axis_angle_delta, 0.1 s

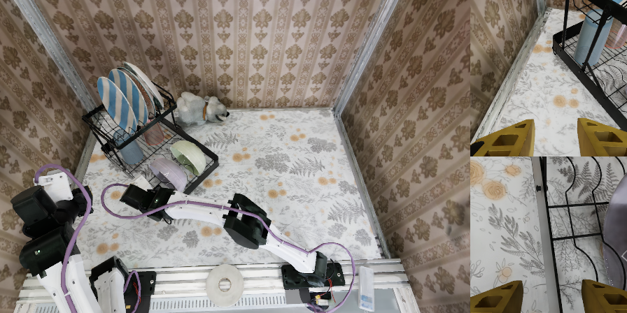R 274 236 67, 58 32 -75, 64 -75 17, 41. L 197 385 270, 80 25 -55, 30 -96 0, 30. Camera -136 -34 924, 56 -3 -83, -4 -100 1

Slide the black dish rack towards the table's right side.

right position: 0.3 0.0 0.1; rotation: 0.99 0.07 -0.08 0.8; gripper: 4.0
left gripper: 3.0
